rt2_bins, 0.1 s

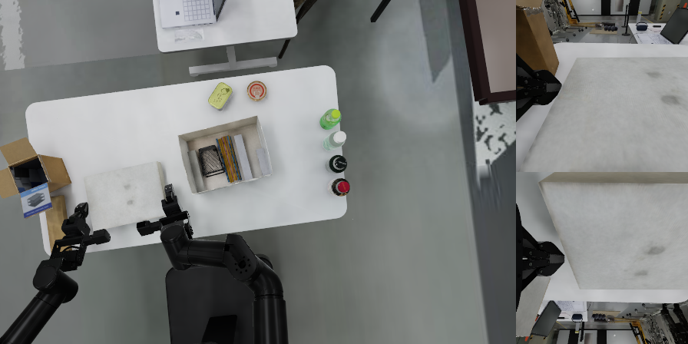R 522 73 60, 74 21 -64, 64 7 77, 0. L 491 389 64, 76 0 -65, -65 -7 -76, 0. Camera 470 -233 1366, 6 -2 -100, -11 -99 1

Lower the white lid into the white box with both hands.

0 128 130 128 128 128 128 255 128 126 128 128 128 128 255
